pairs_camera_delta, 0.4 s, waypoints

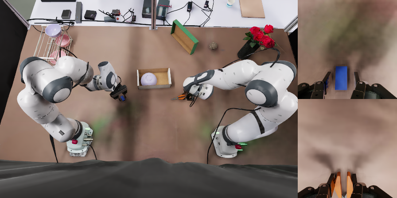R 281 -21 1278, -30 38 88, 25 92 -31, 35. L -211 -8 1277, 21 62 76, -85 50 -17, 46. Camera 1219, -1 -32 -95

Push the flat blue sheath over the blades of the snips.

R: position x=+5 y=+4 z=+5 rotation rx=-0.2 ry=+0.5 rz=-0.3 grip=-35 | L: position x=+2 y=+0 z=+4 rotation rx=+1.1 ry=-0.1 rz=+0.0 grip=-10
